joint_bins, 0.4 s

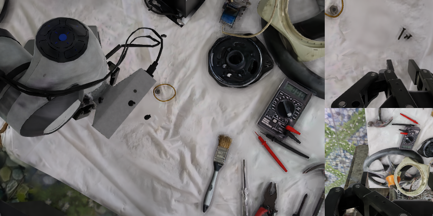R joints -2 -62 -8 -161 -4 126 -8, 345 -333 386, 44 0 -90, -1 100 0, 88. L joints -32 5 12 -159 -4 163 -95, 358 162 40, -1 0 -100, -98 20 1, 29. Camera 250 -46 886, 18 9 -98, 46 -89 0

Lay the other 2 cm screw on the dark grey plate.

128 128 128 128 128 128 128 255 125 129 124 129 128 128 121 81
